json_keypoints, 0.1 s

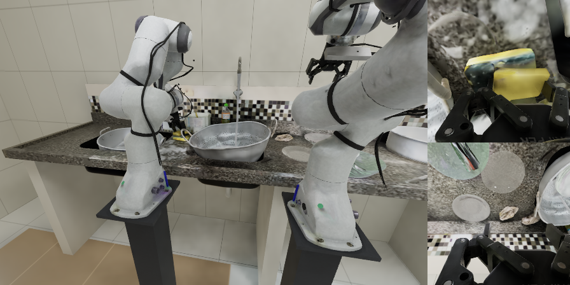R 345 -358 573, 46 1 -89, 0 100 1, 88. L 600 401 216, 20 -16 -97, 43 90 -6, 76. Camera -538 -53 628, 91 17 -37, 18 -98 0
{"right": {"points": [290.0, -358.6, 680.2, 344.6, -412.0, 572.9, 344.7, -303.6, 573.7]}, "left": {"points": [575.2, 421.0, 332.3, 620.1, 444.4, 213.5, 579.2, 358.3, 219.4]}}

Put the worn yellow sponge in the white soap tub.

{"right": {"points": [290.0, -358.6, 680.2, 344.6, -412.0, 572.9, 344.7, -303.6, 573.8]}, "left": {"points": [572.9, 422.5, 327.0, 616.0, 444.4, 208.7, 578.4, 364.8, 213.1]}}
